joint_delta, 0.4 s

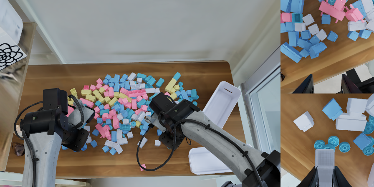R joints 34 92 64 -65 0 -15, 215 -82 79, -5 -3 -100, 76 -65 -2, 18. L joints 4 76 67 -77 3 34, 224 237 155, 7 -5 -100, -50 -87 1, 33. Camera 58 39 865, 40 -2 -92, -7 -100 -1

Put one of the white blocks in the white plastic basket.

R419368493408500255486 L500500500500500500501
